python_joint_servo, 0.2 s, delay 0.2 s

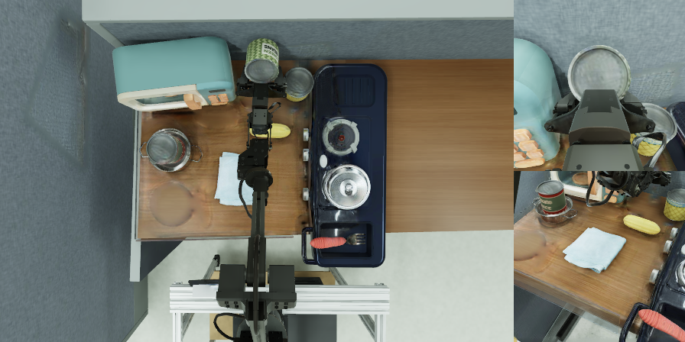R joints -1 36 4 3 -24 0, 536 -13 85, 95 -7 -30, -7 -100 0, 51. Camera 348 -10 748, -2 2 -100, -2 -100 -2
arm.servo_j([-0.022, 0.634, 0.066, 0.059, -0.426, -0.002])
arm.gripper.move(0.051)

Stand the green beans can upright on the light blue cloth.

arm.servo_j([-0.025, 0.608, 0.104, 0.048, -0.419, 0.003])
arm.gripper.move(0.050)
